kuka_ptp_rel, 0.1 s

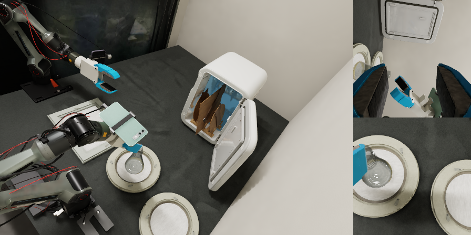R joints -5 35 -41 12 56 123, 211 -269 189, 58 24 -78, 38 -93 0, 91. L joints 37 67 -21 38 -48 11, 253 18 228, 49 -87 0, 12 6 99, 63. Camera -44 -707 863, 52 50 -69, 83 -50 27

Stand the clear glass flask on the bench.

R: GRIP(89.6)
L: PTP_REL {A1 0.92, A2 -0.11, A3 0.18, A4 0.67, A5 -0.51, A6 -2.13}
L: GRIP(54.9)
